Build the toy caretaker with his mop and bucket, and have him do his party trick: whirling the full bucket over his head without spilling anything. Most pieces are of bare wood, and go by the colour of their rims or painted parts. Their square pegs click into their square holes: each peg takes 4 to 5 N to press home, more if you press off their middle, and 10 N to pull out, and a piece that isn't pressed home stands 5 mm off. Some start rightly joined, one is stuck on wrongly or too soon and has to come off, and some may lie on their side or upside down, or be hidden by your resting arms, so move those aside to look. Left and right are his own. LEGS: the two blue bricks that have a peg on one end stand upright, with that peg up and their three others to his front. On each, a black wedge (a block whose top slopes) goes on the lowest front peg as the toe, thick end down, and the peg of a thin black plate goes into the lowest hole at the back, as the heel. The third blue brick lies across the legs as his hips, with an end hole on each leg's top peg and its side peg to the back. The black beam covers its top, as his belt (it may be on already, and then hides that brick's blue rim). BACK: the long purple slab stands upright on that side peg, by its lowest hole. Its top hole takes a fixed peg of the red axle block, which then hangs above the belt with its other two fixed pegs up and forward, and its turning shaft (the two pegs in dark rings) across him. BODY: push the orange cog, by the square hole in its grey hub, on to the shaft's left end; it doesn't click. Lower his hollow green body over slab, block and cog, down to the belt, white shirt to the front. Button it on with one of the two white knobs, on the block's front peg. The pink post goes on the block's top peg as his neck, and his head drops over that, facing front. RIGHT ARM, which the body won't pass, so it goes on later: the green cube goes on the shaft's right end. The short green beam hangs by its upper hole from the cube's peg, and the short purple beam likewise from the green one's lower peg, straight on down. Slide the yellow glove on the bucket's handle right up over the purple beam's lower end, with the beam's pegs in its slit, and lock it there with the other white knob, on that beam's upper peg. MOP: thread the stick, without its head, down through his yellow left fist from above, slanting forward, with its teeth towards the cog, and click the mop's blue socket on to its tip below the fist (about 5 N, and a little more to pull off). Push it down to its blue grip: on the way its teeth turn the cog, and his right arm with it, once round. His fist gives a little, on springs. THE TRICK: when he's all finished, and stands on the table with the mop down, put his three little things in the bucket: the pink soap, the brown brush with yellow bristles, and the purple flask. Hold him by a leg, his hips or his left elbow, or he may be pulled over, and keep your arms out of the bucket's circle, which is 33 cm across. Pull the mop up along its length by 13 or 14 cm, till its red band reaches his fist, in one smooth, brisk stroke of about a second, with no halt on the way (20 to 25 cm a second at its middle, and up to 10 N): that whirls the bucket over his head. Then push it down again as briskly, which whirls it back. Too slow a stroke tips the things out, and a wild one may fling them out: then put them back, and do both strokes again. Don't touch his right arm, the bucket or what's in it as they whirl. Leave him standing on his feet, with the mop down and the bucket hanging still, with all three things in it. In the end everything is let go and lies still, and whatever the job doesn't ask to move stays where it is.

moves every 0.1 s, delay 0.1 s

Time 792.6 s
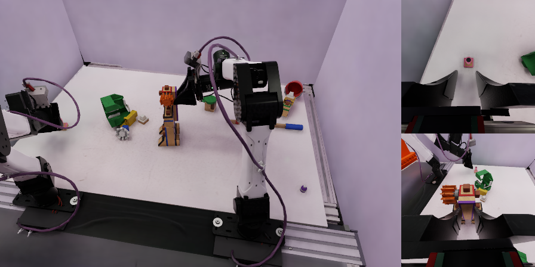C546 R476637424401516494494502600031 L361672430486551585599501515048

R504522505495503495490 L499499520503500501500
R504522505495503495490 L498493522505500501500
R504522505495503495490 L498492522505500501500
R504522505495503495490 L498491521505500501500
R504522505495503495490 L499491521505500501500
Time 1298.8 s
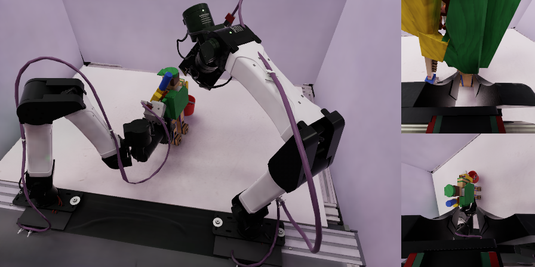C546 R498604407491561578581551469046 L472657419533502594594499467032

R523497501501494497500
R521496500501495498500
R515494498502495498500 L499500500500499501490
R512492499503496499500
R510493499503496499500
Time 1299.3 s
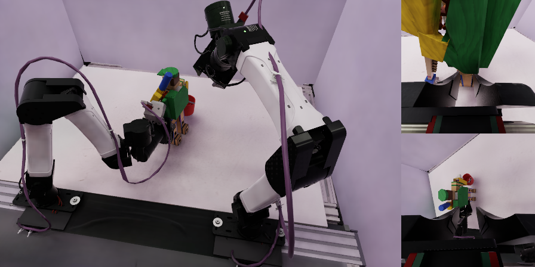C546 R505605408491563577582548470046 L472657419533502594594499467032

R511493500503497499500
R511493500503497499500
R511492501503498499500
R511492501503498499500
R508492500503498500500
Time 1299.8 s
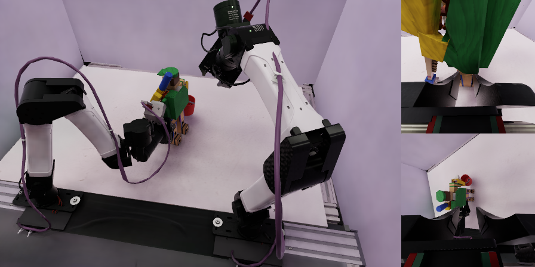C546 R508605409490564576583548471046 L472657419533502594594499467032

R505491499503498500500
R503491499504498500500
R502491499504498500500
R503491499504499499500
R503491499504499500500
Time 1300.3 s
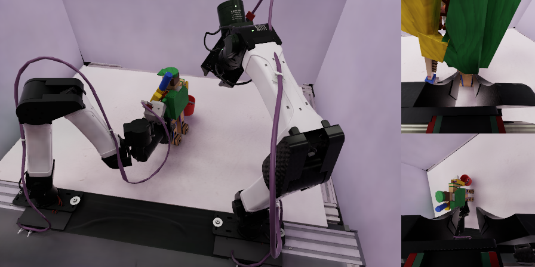C546 R509605409489564576583548471046 L472657419533502594594499467032

R503491499504499500500
R503491499504499499500
R504491499504499499500
R504491499504499499500
R504491499504499500500
R504491499504500500500
R503491499504500500500
R503492500504500500500
R503492500504500500500
R503492500504500500500
R503491500504500500500
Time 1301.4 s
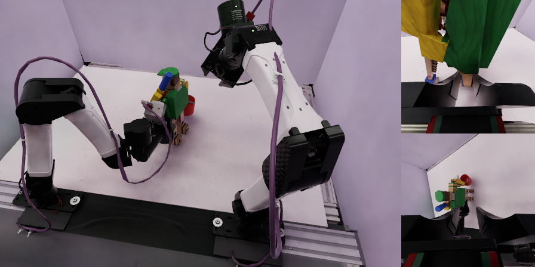C546 R509605409489564576583548472046 L472657419533502594594499467032

R503491500504500500500
R503491500504500500500
R503492501503500500500
R503493501503500500500
R503493501503500499500
R503493501503500500500
R502493501503500500500
R502493501503500500500
R502493501503500499500 L500500500500500500533
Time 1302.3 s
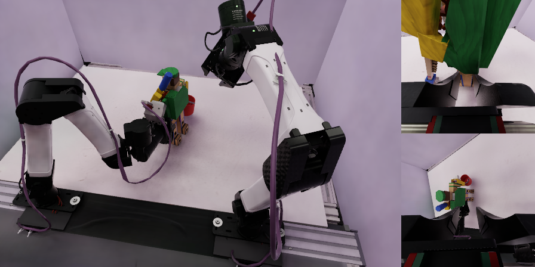C546 R509605409489564576583548472046 L472657419533502594595499467032

R502493501503500500500 L500499500500500500533
R503493501503500500500 L498499497500500500528
R503493501503500500500 L497495495501499497500
R502493501503500500500 L496492489501499495500
R502493501503500500500 L494491484501500494500
